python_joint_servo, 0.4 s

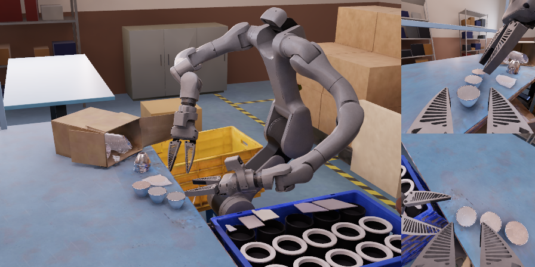R joints -1 -7 -77 -83 103 -61 -41, 498 223 135, 29 40 -87, 82 -58 0, 58. L joints 105 49 -6 -91 -41 -19 -35, 473 299 88, 79 -56 -25, -58 -82 -1, 89. Camera 968 1747 857, -32 -88 -34, -94 34 0
right.servo_j([-0.018, -0.119, -1.348, -1.456, 1.790, -1.072, -0.708])
right.gripper.move(0.058)
left.servo_j([1.841, 0.855, -0.111, -1.594, -0.718, -0.328, -0.605])
left.gripper.move(0.089)

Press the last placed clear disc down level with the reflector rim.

right.servo_j([0.013, -0.127, -1.391, -1.460, 1.816, -1.035, -0.697])
right.gripper.move(0.060)
left.servo_j([1.879, 0.867, -0.142, -1.625, -0.737, -0.312, -0.598])
left.gripper.move(0.090)
